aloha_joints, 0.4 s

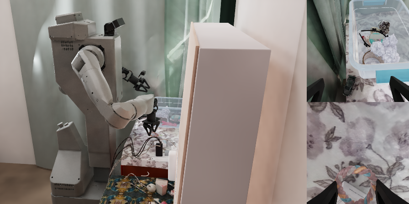R joints -53 -50 89 122 32 -18 79, 358 -98 59, 1 1 -100, 55 84 1, 47. L joints -53 1 21 -155 7 44 18, 278 289 226, 84 -6 -53, -8 -100 -1, 89. Camera 560 -1747 873, -11 93 -34, 99 12 0
[-0.926, 0.020, 0.371, -2.705, 0.125, 0.772, 0.320, 0.99, -0.931, -0.878, 1.558, 2.133, 0.565, -0.323, 1.378, 0.52]

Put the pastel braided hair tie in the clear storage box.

[-0.926, 0.020, 0.371, -2.705, 0.125, 0.772, 0.320, 0.99, -1.011, -0.861, 1.496, 2.200, 0.490, -0.324, 1.499, 0.04]
